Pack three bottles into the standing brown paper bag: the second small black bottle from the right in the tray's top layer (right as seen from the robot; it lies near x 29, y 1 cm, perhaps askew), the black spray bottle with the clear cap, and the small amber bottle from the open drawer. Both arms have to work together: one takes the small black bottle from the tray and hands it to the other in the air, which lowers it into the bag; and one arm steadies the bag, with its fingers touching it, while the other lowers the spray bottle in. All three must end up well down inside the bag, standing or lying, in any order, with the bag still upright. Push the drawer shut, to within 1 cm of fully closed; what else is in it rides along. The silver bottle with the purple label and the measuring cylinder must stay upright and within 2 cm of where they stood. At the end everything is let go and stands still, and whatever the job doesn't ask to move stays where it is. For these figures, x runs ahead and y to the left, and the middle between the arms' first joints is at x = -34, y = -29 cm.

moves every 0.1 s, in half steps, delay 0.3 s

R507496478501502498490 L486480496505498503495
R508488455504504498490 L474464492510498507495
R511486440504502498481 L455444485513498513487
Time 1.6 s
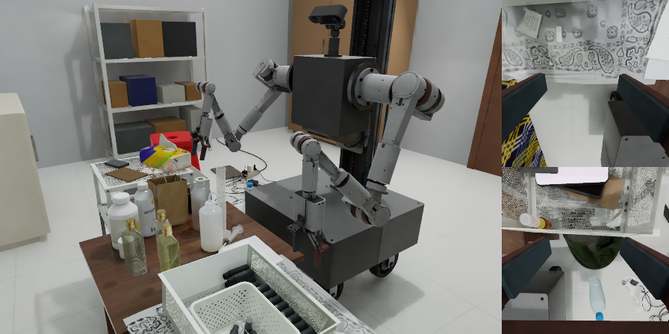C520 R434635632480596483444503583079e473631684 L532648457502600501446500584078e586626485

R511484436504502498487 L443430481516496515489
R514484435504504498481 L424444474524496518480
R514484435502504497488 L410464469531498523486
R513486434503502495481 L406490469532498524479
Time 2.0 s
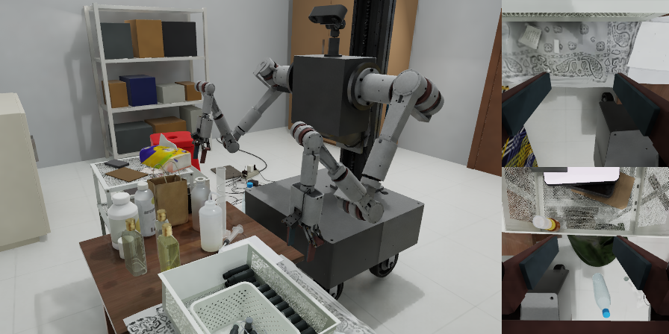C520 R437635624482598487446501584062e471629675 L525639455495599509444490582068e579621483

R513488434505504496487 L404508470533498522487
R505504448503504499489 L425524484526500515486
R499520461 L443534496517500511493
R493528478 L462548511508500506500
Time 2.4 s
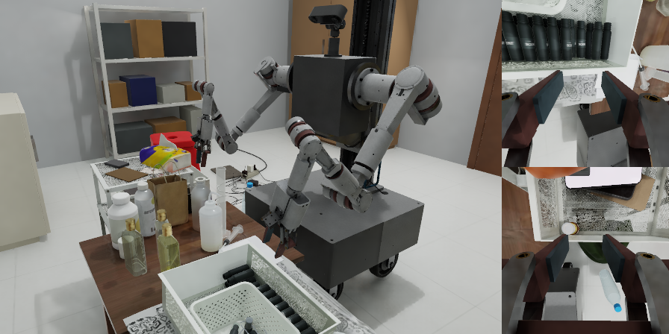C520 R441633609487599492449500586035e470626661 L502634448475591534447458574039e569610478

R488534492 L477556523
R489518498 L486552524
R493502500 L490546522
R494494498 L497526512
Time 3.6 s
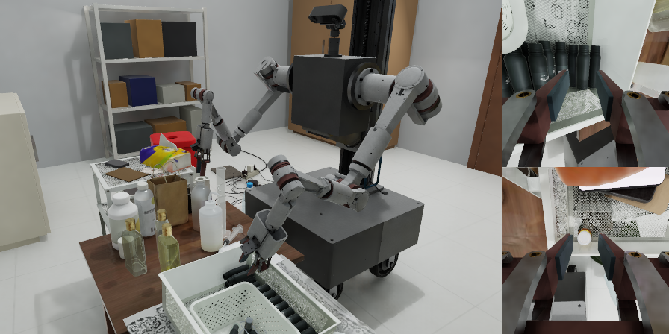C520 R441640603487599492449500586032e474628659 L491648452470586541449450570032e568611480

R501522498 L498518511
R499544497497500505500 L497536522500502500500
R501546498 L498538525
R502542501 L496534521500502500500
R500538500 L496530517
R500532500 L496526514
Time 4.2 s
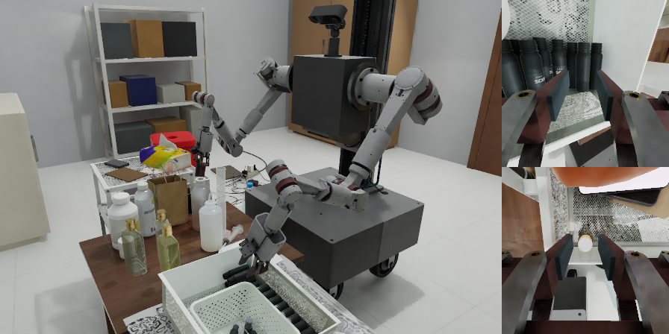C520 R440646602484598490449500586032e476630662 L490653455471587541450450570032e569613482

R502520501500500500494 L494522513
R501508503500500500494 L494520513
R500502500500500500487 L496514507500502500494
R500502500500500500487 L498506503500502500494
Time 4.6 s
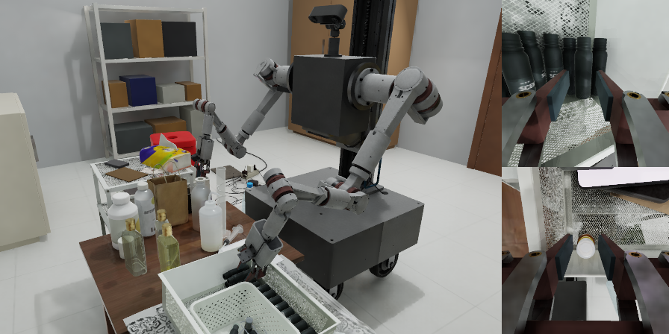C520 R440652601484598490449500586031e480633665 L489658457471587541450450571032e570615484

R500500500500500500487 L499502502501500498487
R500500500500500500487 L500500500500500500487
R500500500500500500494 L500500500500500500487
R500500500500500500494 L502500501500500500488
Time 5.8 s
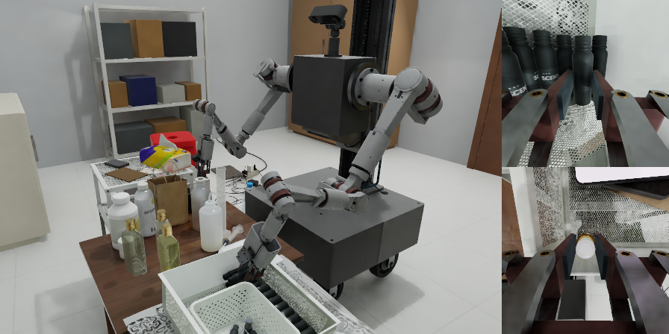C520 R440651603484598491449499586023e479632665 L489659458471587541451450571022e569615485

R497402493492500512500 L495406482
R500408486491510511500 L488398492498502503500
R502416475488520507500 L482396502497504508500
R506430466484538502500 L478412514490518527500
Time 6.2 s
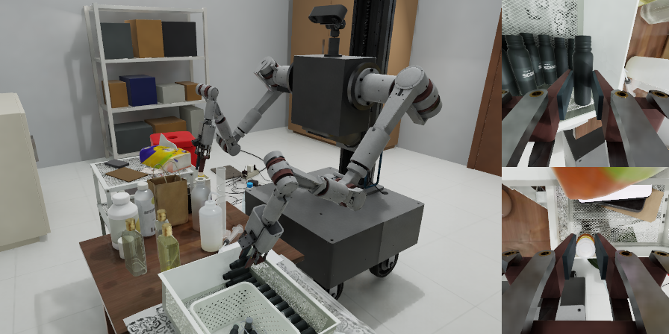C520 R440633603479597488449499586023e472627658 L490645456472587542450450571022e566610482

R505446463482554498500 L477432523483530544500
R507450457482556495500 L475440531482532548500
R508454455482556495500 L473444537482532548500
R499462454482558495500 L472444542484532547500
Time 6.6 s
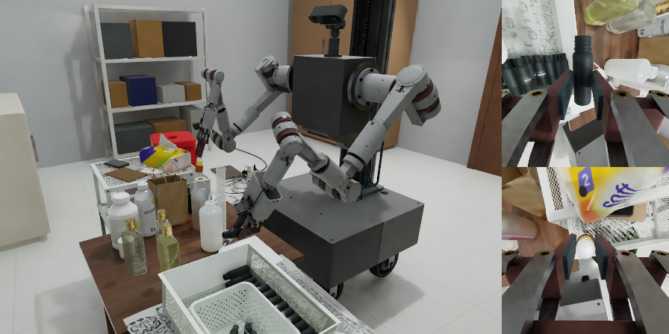C520 R440617598472595485471506596023e468619645 L486623457463584539466448579022e561604480

R494468451482556495500 L472446542482532546500
R472474434482554491500 L470448545482532548500
R451480418484550485500 L471454548484532547500
R441490415488546482500e501448448 L470460549482532546500
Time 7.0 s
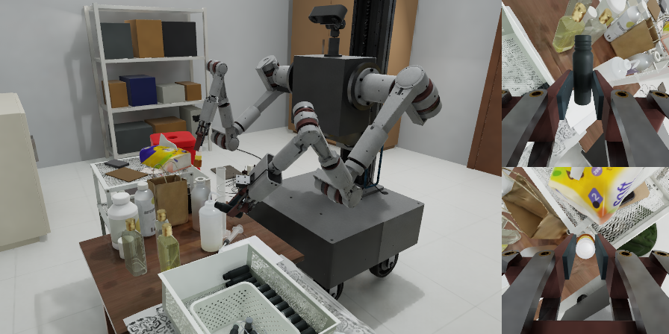C520 R441608589469594486517520597023e472612630 L480611465444573540506455589022e564610484

R434498418488544482500e492446458 L468464548482532546500
R431500423488542485500 L455468568488528543500
R435500424488542485500 L441470588493522539500
R452500439492532487500 L435484601495520537500e505526544
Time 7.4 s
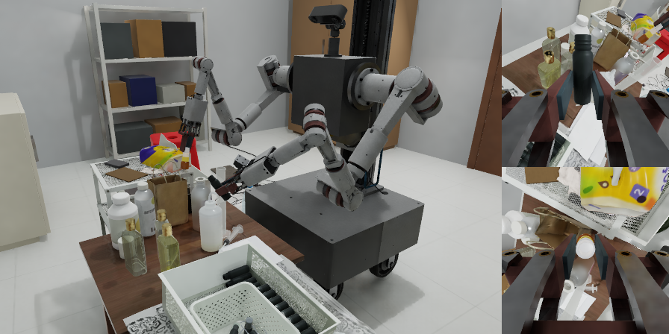C520 R429605571473595487554527580023e475603618 L473600476432556547542477588022e566614489

R463498454492524490500e476458489 L430496609496520536500e511526541
R481500478497512493500e475480505 L430508609495520533500
R491498499 L429508614495520533500
L432508611495520533500e503510524
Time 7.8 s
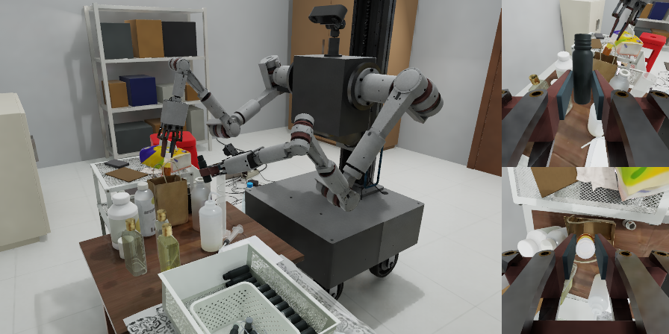C520 R417605555479597485578525557023e473592611 L457595497426535557562502579022e567619498

L430508609497520534500e503506507
L435512601497518529500
Re486502510 L440508594497516527500
Re484504513 L455504571496512521500e488488489
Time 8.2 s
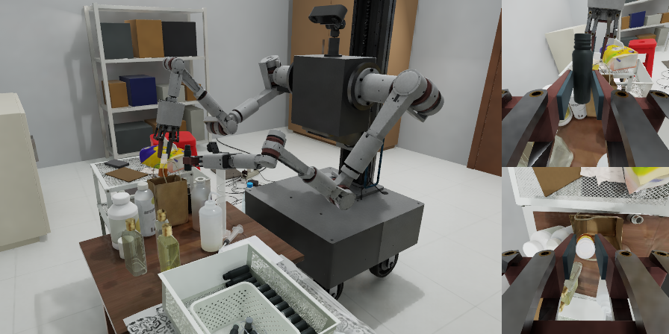C520 R415605555480597486579524556023e470590611 L443595518428520566569520569022e566622505

R496500502 L466506554497510515500e495490471
L484508528497506508500
L495502504
hold
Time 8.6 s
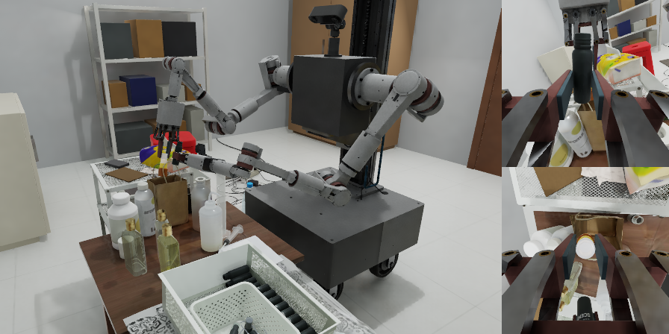C520 R415605555480597486579525556023e469590612 L431598538433508574571536560022e563620507

hold
hold
hold
hold
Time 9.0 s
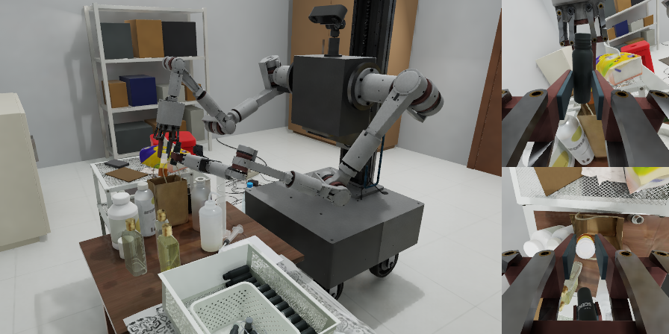C520 R415605555480597486579525556023e469590612 L431598539434507575571537559022e563619506

R501526496
R498552492
R498576489501500498500
R497592486502500497500
R499598487
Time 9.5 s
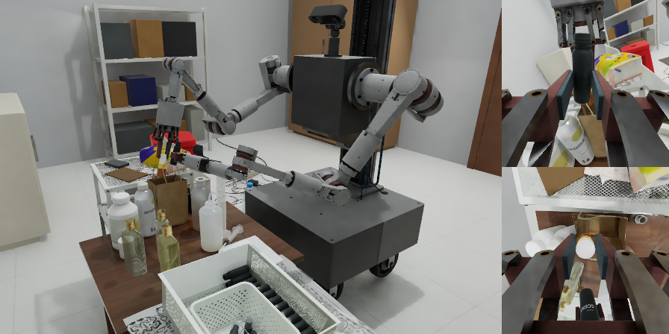C520 R415607554479597485579526556023e469592613 L431598539434507575571537559022e563619506

R501598488502498497500e508536524
R501588491e501530524
R497578498
R500566500
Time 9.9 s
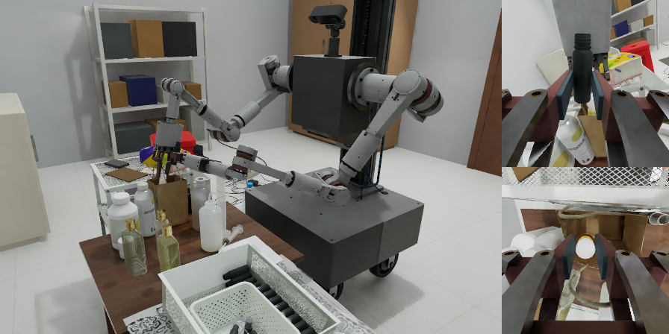C520 R414629550481597486579524557023e474601616 L431598539434507575571537559022e563619506

R502560501
R502548501
R503536502
R502520501501500498514e491504511
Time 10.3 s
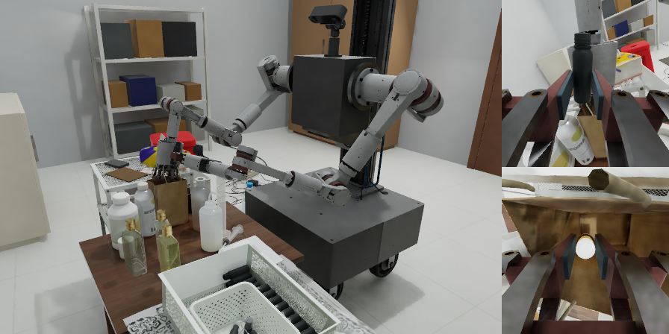C520 R413642550481597487579523557023e475606620 L431598539434507575571537559022e563619506

R502508501501500498506e486500510
hold
hold
hold
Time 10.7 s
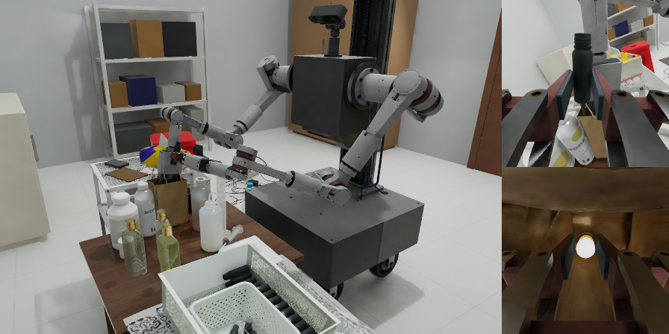C520 R414650550482598487579522557029e476609622 L431598539434507575571537559022e563619506

hold
R500478500
R500456500
R498430499
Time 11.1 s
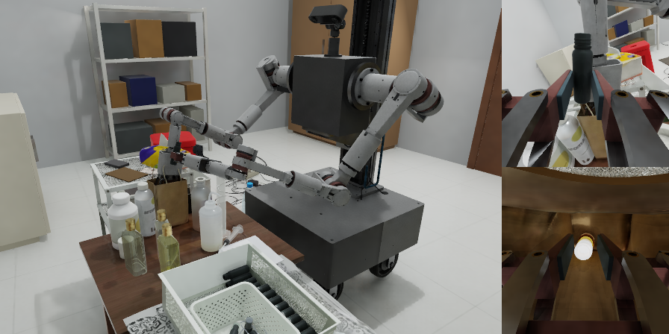C520 R414650550482598488579522557030e475609623 L431598539434507575571537559022e563619506

R502414501
R509400504
R517392507496500502500
R522388503487500506506
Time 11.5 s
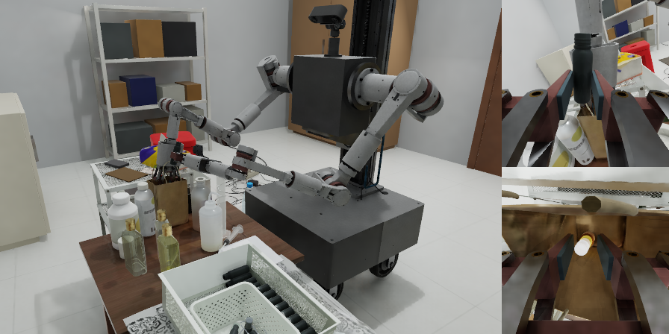C520 R414637552483598488579521557030e472604620 L431598539434507575571537559022e563619506

R524386499478500507506
R524396499479500506510e488482497
R524404497481500507507e486478496
R524422492489500505505
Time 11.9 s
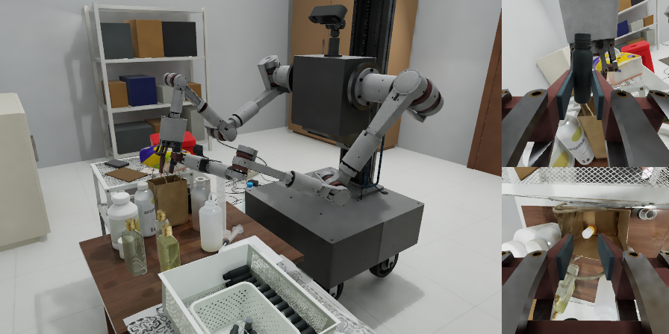C520 R418616553480596482579527555032e470598618 L431598539434507575571537559022e563619506

R529438485
R529450481
R527462482
R516480491
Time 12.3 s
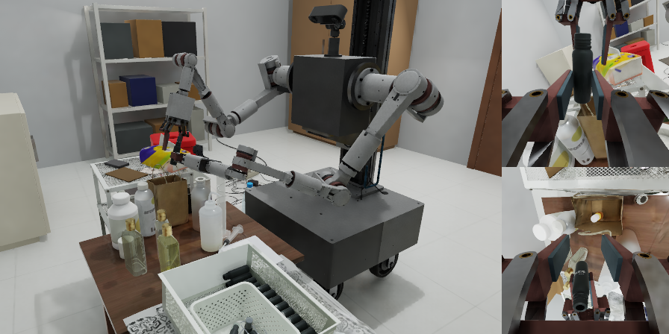C520 R424597551477593472578535552040e468594615 L431598539434507575571537559022e563619506

R504494498
hold
hold
R508498484498500499495
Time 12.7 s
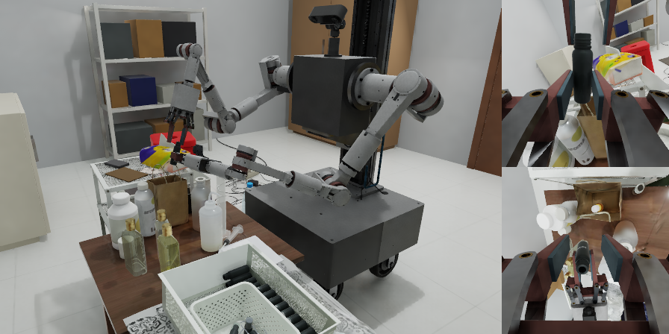C520 R428591548477593471578535552040e469589611 L431598539434507575571537559022e563619506

R517496471498500499495
R520494466500500500490
R520494466500500500493
R513496480500500500487
R504498493500500500487e489496505
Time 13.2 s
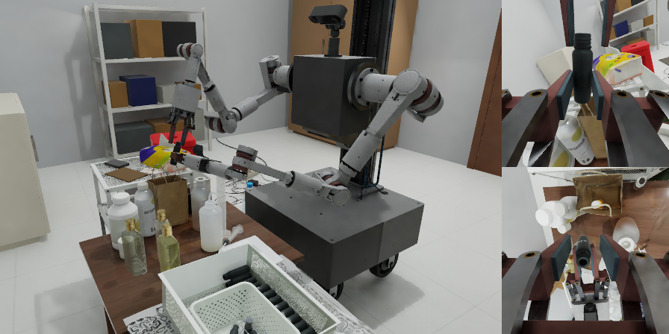C520 R431590544478593471578535552034e470588609 L431598539434507575571537559022e563619506

R501500498500500500487e487498508
R497500501501500503488
R500500500500498500494
R500500500500500500489
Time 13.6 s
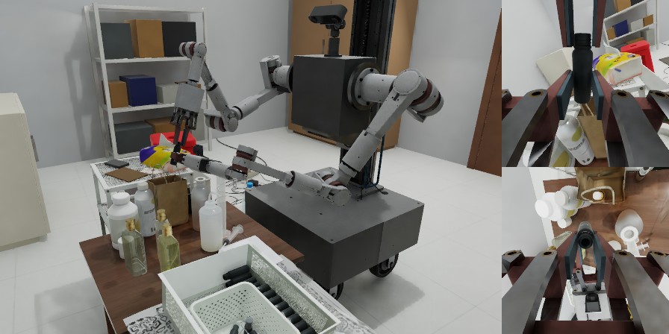C520 R433589540478593470578535552020e471586608 L431598539434507575571537559022e563619506

R500500500500500500494
R500500500500500500494
R500500500500500500494
R500500500500500500504
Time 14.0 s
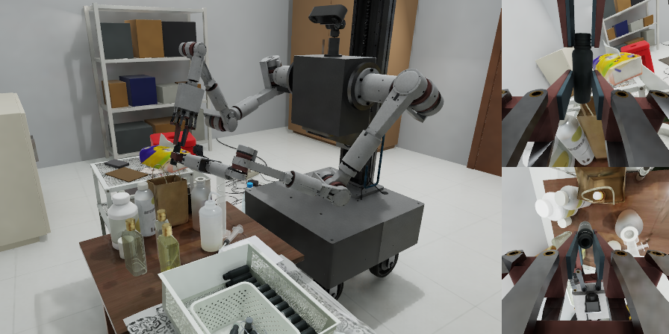C520 R433589540477593470578535552019e471586608 L431598539434507575571537559022e563619506

L503500499500500500515
L502500497500500500515
L513502484500500500511e520506463
L525502473e531510449
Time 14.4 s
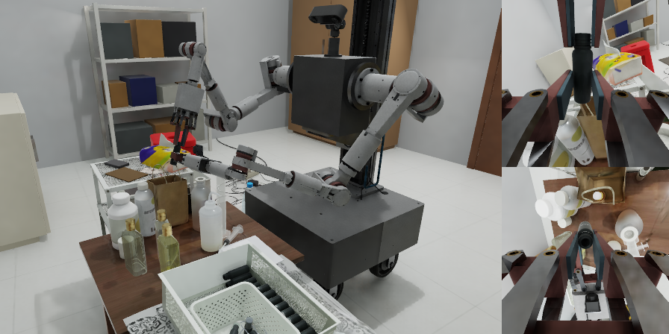C520 R433589540477593470578535552019e471586608 L431598539434507575572537559024e564619504

R482502517506498499500 L519516479497500493500
R463504533510498499500 L508522488497498486500
R445510547516500498500 L501528496494500479494
R439518553518498498500 L497536498495500475494e495480461
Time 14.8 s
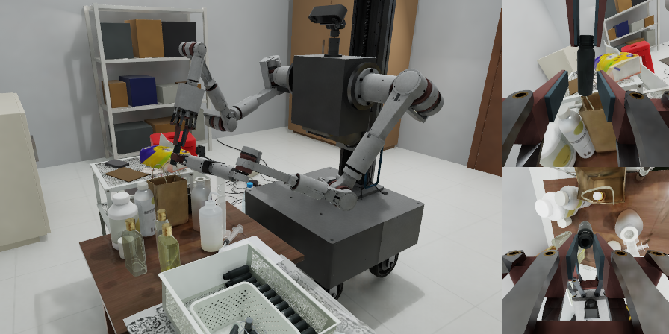C520 R433590541478593471578535552019e471586608 L433598534433508574571536560035e566620499

R457546539509498497500e512516501 L494538498496498473490e493478460
R467574528504500498500 L496544499494500472494
R473594523 L496544499494500472492
R483598511 L496540499494500472495
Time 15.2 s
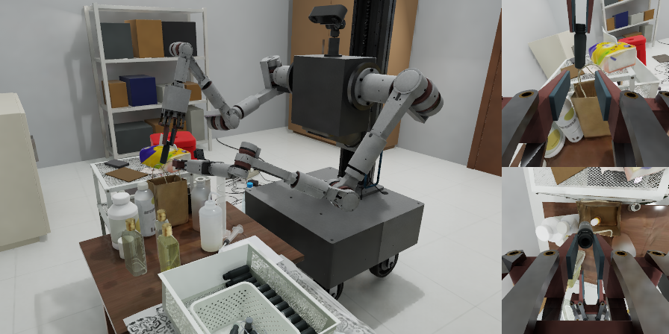C520 R421593551478596481577529557019e473585606 L434605534435520574576525560029e566617494

R487602501502502497500e503554535 L494540501494500472492
R488602497503502495500e497546537 L493538500493500474494
R485600497 L496532499494500479494
R490596493503500495500 L496520499497500486500
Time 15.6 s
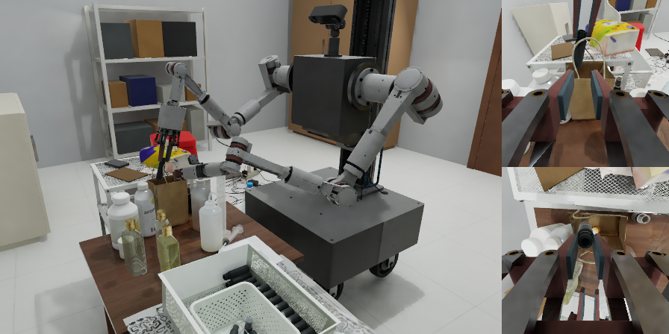C520 R416611554479596483577527557019e474595612 L432615534441536572579509560020e562612489

R493584496 L499510502500500493500e494484484
R496574499 Le502490482
R500564500e501528527 L502504497
R503558502e498526528
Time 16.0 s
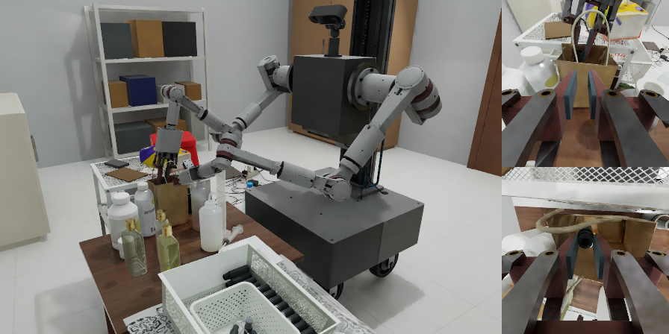C520 R412634552481597485578524558019e475604618 L431621535447546571580499560013e558607487

R499546504
R501536503
R502520501500500500514
R500508500500500500507
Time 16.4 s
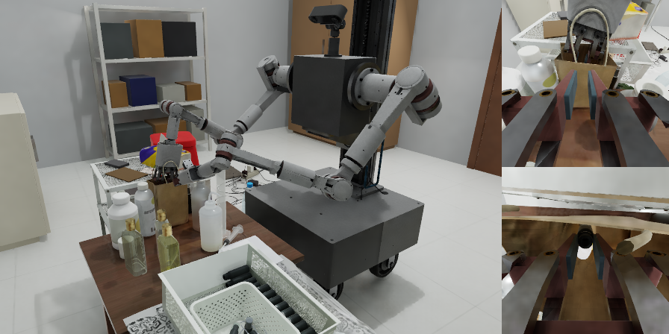C520 R412644552481597484578524558019e476608622 L432621534447546571580499560013e558606486

Le501494488
Re491500506 Le499494490
Re491500506
hold
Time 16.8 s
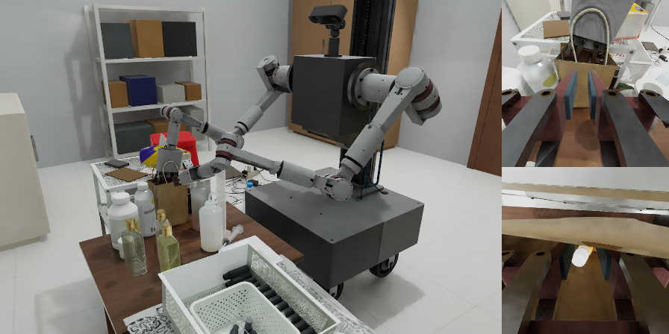C520 R412648552481597485578524558027e477610623 L432621534447546571580499560013e558606486

hold
hold
hold
R500476500
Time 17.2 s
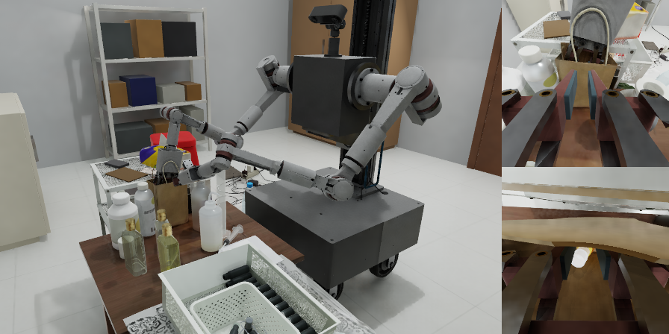C520 R412649552482597485578524558026e476610624 L432621534447547571580500560013e558606485

R500454500
R500430500
R502414501
R515404510
R524398518
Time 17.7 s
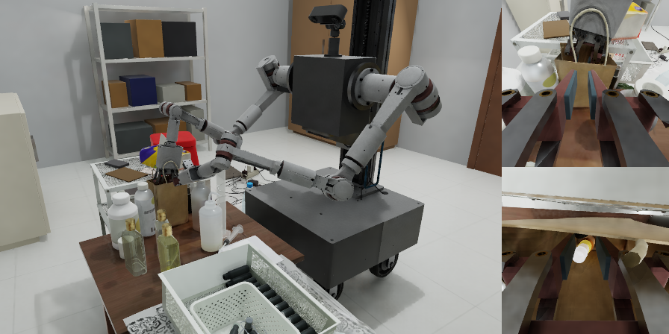C520 R413643553482597486578523558026e475608623 L432621534447546571580500560013e558606485

R545432537501502503500e492500504
R563466554503504507500e508530520
R571488564504506508500
R575502564504506505500
